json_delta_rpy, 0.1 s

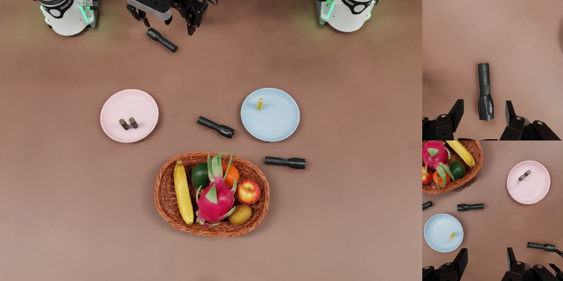R 364 -48 438, 0 0 -100, -49 -87 0, 57. L 95 -177 137, 16 16 -97, 73 -68 1, 60. Camera 856 33 1050, -33 -2 -94, 0 100 -2

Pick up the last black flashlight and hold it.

{"right": {"grip": 0.65}, "left": {"position": {"x": -2.2, "y": -2.1, "z": -3.5}, "rotation": {"roll": 0.0, "pitch": -0.3, "yaw": 0.6}}}
